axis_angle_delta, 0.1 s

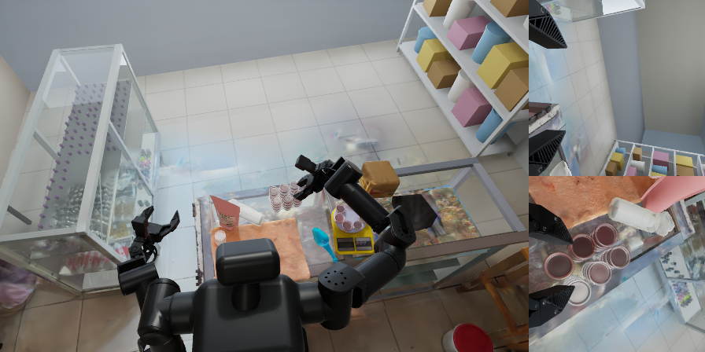R 531 -218 119, 19 46 -87, 92 -39 0, 58. L 480 337 138, 93 -26 -27, -27 -96 0, 103. Camera -176 -46 1328, 55 -2 -84, -6 -100 -1

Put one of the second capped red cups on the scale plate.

right position: 0.1 -0.1 -0.3; rotation: -0.97 -0.10 -0.23 0.1; gripper: 5.7
